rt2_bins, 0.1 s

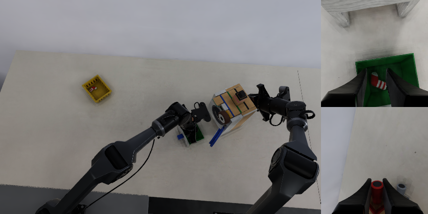R 506 -407 81, 60 36 -71, -61 -37 -71, 17. L 376 -158 36, 10 -34 -94, -95 -30 0, 30. Camera 71 -36 966, 39 2 -92, 6 -100 0

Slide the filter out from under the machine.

0 128 128 128 128 128 128 255 127 128 126 128 128 127 179
